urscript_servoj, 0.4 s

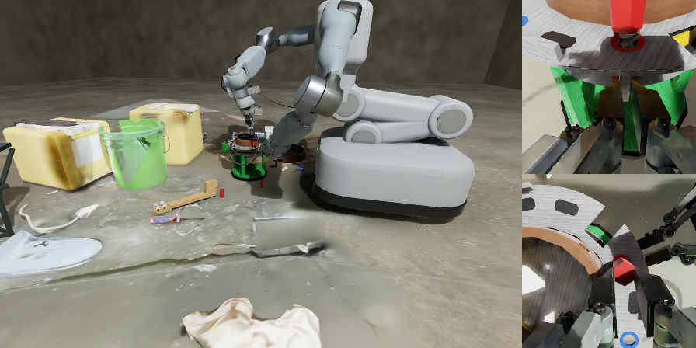R joints 21 80 -85 81 -2 32 -68, 357 15 234, -25 -6 -97, -21 98 -1, 15. L joints 53 -40 39 -93 -29 -12 0, 351 23 151, 51 -74 -44, -83 -56 -3, 7. Camera 43 1275 603, 20 -89 -40, -98 -22 0
servoj([0.3653, 1.4025, -1.4840, 1.4190, -0.0434, 0.5586, -1.1934]) # right
rq_move(216) # right
servoj([0.9304, -0.6995, 0.6736, -1.6181, -0.5099, -0.2054, -0.0046]) # left
rq_move(236) # left

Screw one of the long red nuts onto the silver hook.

servoj([0.3758, 1.4007, -1.4841, 1.4290, -0.0327, 0.5582, -1.2040]) # right
rq_move(255) # right
servoj([0.9306, -0.7000, 0.6747, -1.6150, -0.5101, -0.2163, -0.0025]) # left
rq_move(255) # left
